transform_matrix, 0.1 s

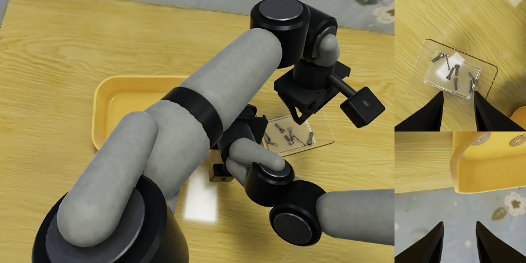R 480 -21 113, 82 6 -57, 2 99 14, 34. L 449 -162 134, -34 -19 -92, -57 82 4, 33. Camera 269 68 656, 28 -7 -96, -5 -100 6
right matrix: -0.567 0.025 0.823 0.480 0.127 0.990 0.057 -0.021 -0.814 0.137 -0.565 0.113; gripper: 0.034
left matrix: -0.747 -0.571 -0.341 0.449 -0.540 0.820 -0.190 -0.162 0.388 0.043 -0.921 0.134; gripper: 0.033

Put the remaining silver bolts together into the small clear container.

done
